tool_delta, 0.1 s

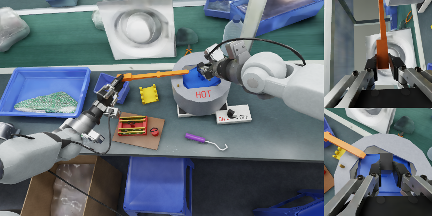R 60 671 489, -38 71 59, 85 1 53, 22. L -231 674 469, 54 0 84, 0 100 0, 20. Camera 850, -11 89 45, 99 12 0

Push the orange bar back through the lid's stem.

R503493497488500512478 L501507503500500500480
